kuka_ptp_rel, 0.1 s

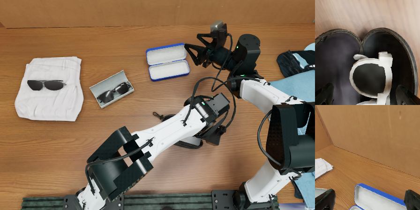R joints 4 111 65 35 -45 5, 509 -103 210, 66 74 -14, 70 -67 -23, 68. L joints -56 121 92 -59 0 53, 228 -88 59, 2 -3 -100, -95 32 -3, 61. Camera 60 34 801, 35 -1 -94, -3 -100 0

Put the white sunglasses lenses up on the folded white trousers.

R: GRIP(68.3)
L: PTP_REL {A1 -0.01, A2 0.38, A3 -0.08, A4 0.30, A5 0.08, A6 0.00}
L: GRIP(61.7)
